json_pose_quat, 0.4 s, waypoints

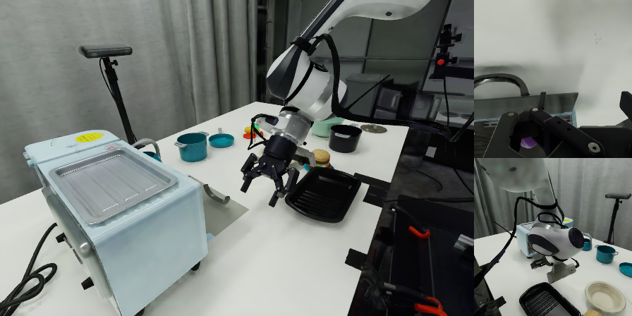R 509 85 65, 13 69 -72, -97 22 4, 88. Camera 289 507 431, 48 -74 -46, -85 -53 -3
{"arm": {"position": [0.509, 0.085, 0.065], "rotation": [0.282, -0.571, 0.729, 0.250], "gripper": 0.088}}

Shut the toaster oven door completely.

{"arm": {"position": [0.502, 0.094, 0.049], "rotation": [0.292, -0.592, 0.712, 0.241]}}
